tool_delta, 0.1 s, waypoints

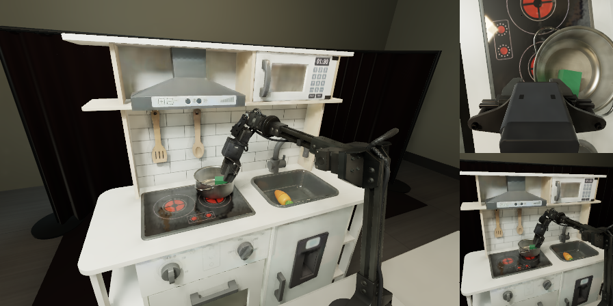R 0 268 506, -37 93 -7, -24 -2 97, 30. Camera 354, 1 38 93, 100 -3 0

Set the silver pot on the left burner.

R504500513504496496501
